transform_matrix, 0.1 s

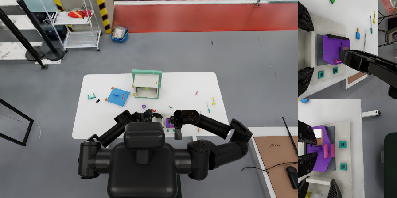R 353 -198 48, 28 0 -96, -1 100 0, 18. L 359 -127 13, 2 -86 -50, -100 -2 0, 70. Camera -122 -30 1256, 49 1 -87, 1 -100 -1
right matrix: -0.959 -0.009 0.285 0.353 -0.008 1.000 0.004 -0.198 -0.285 0.001 -0.959 0.048; gripper: 0.018
left matrix: 0.012 -1.000 0.018 0.359 -0.504 -0.022 -0.863 -0.127 0.864 0.001 -0.504 0.013; gripper: 0.070

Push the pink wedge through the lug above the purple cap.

right matrix: -0.953 -0.009 0.301 0.360 -0.009 1.000 0.003 -0.201 -0.301 0.000 -0.953 0.079; gripper: 0.030
left matrix: 0.011 -1.000 0.021 0.360 -0.505 -0.023 -0.863 -0.126 0.863 -0.001 -0.505 0.013; gripper: 0.029
